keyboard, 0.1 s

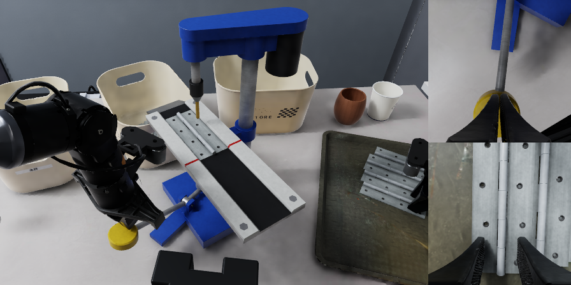R 413 578 451, -24 95 18, 52 -3 85, 30. L -139 474 335, 7 99 11, 84 0 -55, 0. Camera 597, 0 68 74, 100 0 0

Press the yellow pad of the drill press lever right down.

R> r1 x9 L> a2 f6 s2
